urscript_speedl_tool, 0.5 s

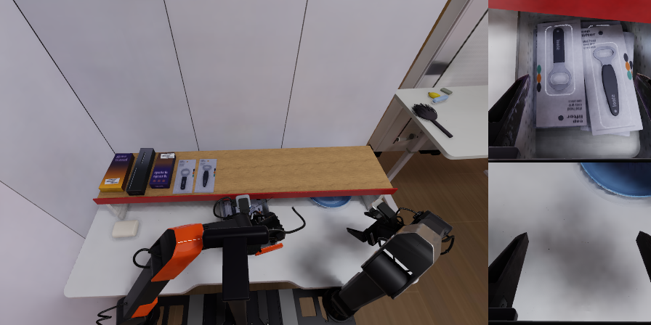R 377 712 331, -42 66 62, 82 -1 57, 92. L -13 720 365, -11 64 76, 99 0 15, 92. Camera 840, -1 77 64, 100 1 0

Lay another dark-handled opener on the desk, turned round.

speedl(in_tool([-0.018, 0.008, -0.001, 0.05, -0.02, -0.07]), a=5) # right
rq_move(0) # right
speedl(in_tool([-0.023, 0.022, 0.002, 0.04, 0.11, -0.04]), a=5) # left
rq_move(1) # left
